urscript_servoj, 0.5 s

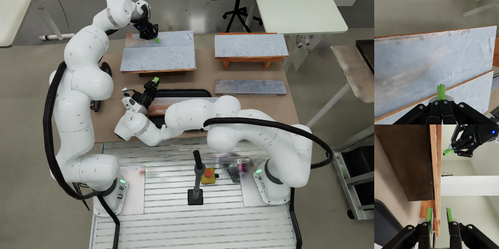R joints 68 53 7 -72 -88 76 38, 461 148 130, 87 -49 0, 1 1 100, 29. L joints -2 35 -12 -69 -25 110 0, 719 141 161, -2 -51 -86, -2 -86 51, 0. Camera -229 18 1069, 42 -1 -91, -6 -100 -2
servoj([1.1922, 0.9218, 0.1284, -1.2496, -1.5286, 1.3325, 0.6682]) # right
rq_move(171) # right
servoj([-0.0270, 0.6152, -0.2132, -1.2026, -0.4279, 1.9245, -0.0030]) # left
rq_move(254) # left

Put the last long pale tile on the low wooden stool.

servoj([1.1965, 0.9254, 0.1227, -1.2452, -1.5275, 1.3343, 0.6644]) # right
rq_move(173) # right
servoj([-0.0269, 0.6139, -0.2148, -1.2232, -0.4308, 1.9427, 0.0046]) # left
rq_move(255) # left
